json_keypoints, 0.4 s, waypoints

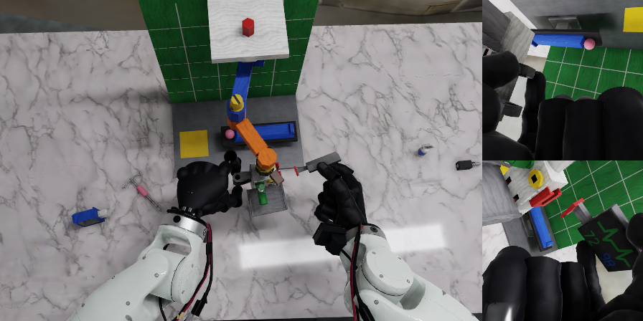R 418 -171 235, 81 51 29, -39 10 92, 41, tips -24 -127 201, -10 -176 195, -30 -137 94, -13 -136 82, 2 -128 80. L 418 -23 160, 15 -75 -65, 99 16 4, 16, tips -27 154 183, -18 167 177, -29 139 86, -18 136 76, 1 130 70. Camera 165 -24 1124, 29 0 -96, -2 -100 0
{"right": {"points": [320.4, -232.4, 200.6, 429.4, -174.0, 206.9, 405.7, -167.9, 263.0], "thumb": [-23.9, -127.2, 201.3], "index": [-9.7, -176.1, 195.1], "middle": [-29.7, -137.5, 94.5], "ring": [-13.3, -136.2, 82.5], "little": [1.9, -128.4, 80.2]}, "left": {"points": [400.4, 66.5, 238.3, 435.9, -20.0, 161.1, 400.7, -25.9, 159.7], "thumb": [-26.8, 154.0, 182.8], "index": [-18.2, 166.7, 177.1], "middle": [-28.9, 138.8, 85.5], "ring": [-17.9, 135.7, 75.6], "little": [1.0, 130.2, 69.6]}}

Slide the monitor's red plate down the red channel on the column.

{"right": {"points": [309.9, -194.8, 232.5, 420.9, -148.3, 235.5, 418.2, -147.4, 255.3], "thumb": [-24.1, -127.4, 201.3], "index": [-9.8, -176.2, 195.2]}, "left": {"points": [400.4, 66.3, 238.6, 428.1, -21.6, 161.0, 408.4, -24.8, 160.2], "thumb": [-27.4, 154.1, 182.8], "index": [-18.3, 167.0, 177.3]}}
